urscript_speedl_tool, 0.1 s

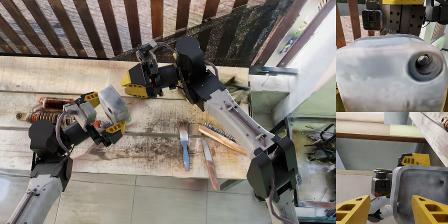R -119 604 325, -97 3 -24, 1 100 8, 47. L -169 662 281, 79 5 61, 61 -2 -79, 94. Camera 904, -2 92 38, 100 2 0

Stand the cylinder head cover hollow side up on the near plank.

speedl(in_tool([-0.024, 0.003, 0.059, 0.03, 0.03, -0.01]), a=5) # right
rq_move(129) # right
speedl(in_tool([0.000, 0.000, 0.000, 0.00, 0.00, 0.00]), a=5) # left
rq_move(112) # left
